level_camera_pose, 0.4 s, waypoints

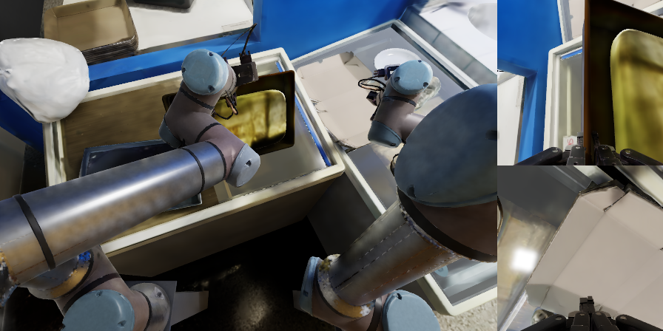R 469 603 558, 34 82 47, -81 0 59, 1. L -55 489 545, 8 71 70, 21 67 -71, 9. Camera 753, 0 88 48, 100 0 0
R617651389534582547419500559001 L486622386508571570521567429009

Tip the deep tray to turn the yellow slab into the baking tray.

R618651389534582547419500559000 L447619400509573568519566427000
